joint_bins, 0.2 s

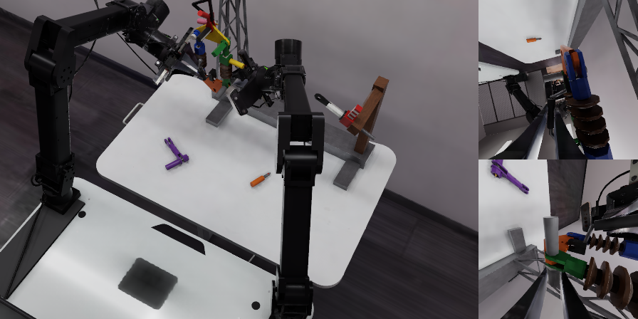R joints 29 130 108 -25 -47 -130, 445 74 209, 6 86 -50, 1 50 87, 18. L joints -2 105 84 -53 64 -90, 379 132 259, 7 -90 -42, 97 -4 24, 12. Camera -399 -397 1233, 51 27 -82, 48 -88 0

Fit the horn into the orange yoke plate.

128 128 128 128 128 128 0 128 129 127 130 128 128 0
